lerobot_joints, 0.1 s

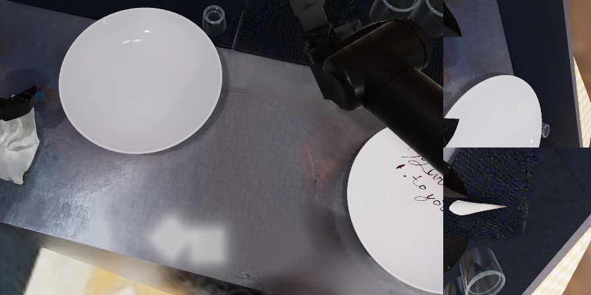R joints -116 -15 124 -71 -121 40 -33, 688 -105 91, 71 -8 -70, 37 -80 47, 50. L joints -6 45 33 -127 14 80 -56, 471 437 112, 75 -32 -58, -38 -92 1, 94. Camera 154 0 872, 32 7 -94, 21 -98 0
{"right_j1.pos": -116.3, "right_j2.pos": -14.7, "right_j3.pos": 124.5, "right_j4.pos": -70.9, "right_j5.pos": -121.2, "right_j6.pos": 40.0, "right_j7.pos": -33.1, "right_grip.pos": 53, "left_j1.pos": -6.1, "left_j2.pos": 45.3, "left_j3.pos": 32.7, "left_j4.pos": -126.7, "left_j5.pos": 14.4, "left_j6.pos": 80.2, "left_j7.pos": -55.9, "left_grip.pos": 100}

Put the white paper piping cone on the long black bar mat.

{"right_j1.pos": -115.7, "right_j2.pos": -15.9, "right_j3.pos": 121.3, "right_j4.pos": -71.5, "right_j5.pos": -120.1, "right_j6.pos": 42.2, "right_j7.pos": -34.4, "right_grip.pos": 53, "left_j1.pos": -6.1, "left_j2.pos": 45.3, "left_j3.pos": 32.7, "left_j4.pos": -126.7, "left_j5.pos": 14.4, "left_j6.pos": 80.2, "left_j7.pos": -55.9, "left_grip.pos": 100}
